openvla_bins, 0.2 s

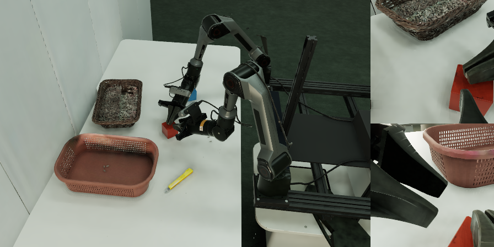R -63 -10 1315, -39 79 -47, -91 -27 30, 3. L -26 2 1275, -70 -8 71, 64 -52 57, 30. Camera 968, 1 -73 -69

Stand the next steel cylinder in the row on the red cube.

128 130 131 128 128 128 2 128 128 128 128 128 128 78
